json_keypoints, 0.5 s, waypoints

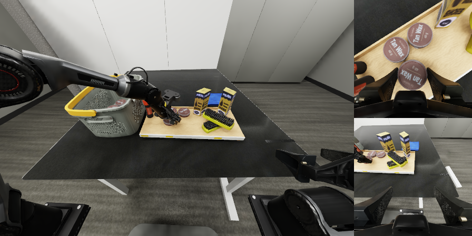R 90 -338 202, 78 -3 -63, -2 -100 1, 106. L 373 -2 64, 36 -27 -89, -62 -79 -1, 71. Camera -22 -24 439, 73 -2 -68, -4 -100 -1
{"right": {"points": [-3.4, -334.9, 277.2, 91.3, -274.9, 201.0, 88.3, -400.8, 202.4]}, "left": {"points": [329.8, 30.6, 171.3, 344.6, -38.0, 63.8, 401.1, 33.8, 64.6]}}

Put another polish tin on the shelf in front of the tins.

{"right": {"points": [-3.4, -334.9, 277.3, 91.4, -275.2, 201.1, 88.4, -401.0, 202.5]}, "left": {"points": [330.3, 32.9, 166.3, 357.0, -19.6, 58.7, 388.3, 20.4, 58.9]}}
